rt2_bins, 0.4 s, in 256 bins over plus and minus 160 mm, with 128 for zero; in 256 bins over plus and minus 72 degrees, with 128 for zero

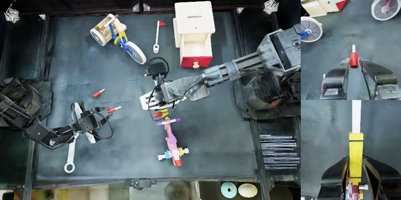R -47 -71 113, 19 4 -98, 22 -97 1, 21. L -62 126 76, 48 -77 -42, -87 -37 -32, 13. Camera -290 -27 914, 30 0 -95, -3 -100 -1

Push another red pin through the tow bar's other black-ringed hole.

0 128 128 128 128 128 128 255 137 99 139 135 103 119 255
